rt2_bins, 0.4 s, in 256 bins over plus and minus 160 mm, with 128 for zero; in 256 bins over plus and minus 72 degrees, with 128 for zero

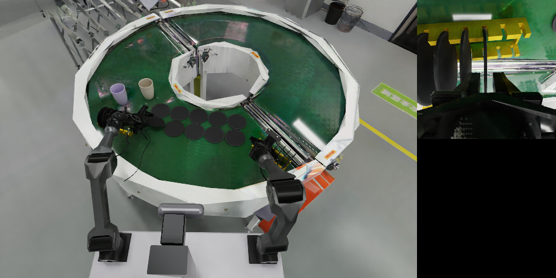R 424 -348 107, 56 -40 -73, 68 73 12, 15. L 615 249 67, 58 -47 -66, -51 42 -75, 45. Camera -147 -47 1011, 56 -2 -83, 1 -100 3

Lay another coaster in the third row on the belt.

0 133 123 120 128 129 127 208 124 130 127 129 128 129 2
